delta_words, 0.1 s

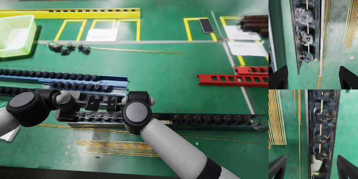R -3 512 187, 1 100 1, 4 -1 100, 62. L -248 505 200, 0 100 3, -6 3 -100, 62. Camera 662, -4 86 51, 100 5 0

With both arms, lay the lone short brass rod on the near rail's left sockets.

R right 3 down 1 cw 1 open 1 L left 1 down 2 near 2 tipnear 1 open 1
